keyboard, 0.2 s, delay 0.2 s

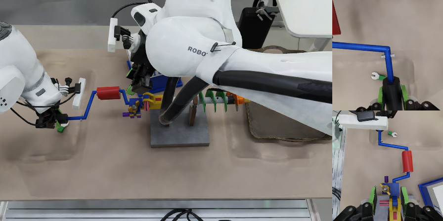R -80 593 432, -48 87 -3, -4 1 100, 44. L -305 716 391, 3 100 2, 3 2 -100, 29. Camera 858, 1 86 51, 100 -2 0

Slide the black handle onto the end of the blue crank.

L> d9 x29
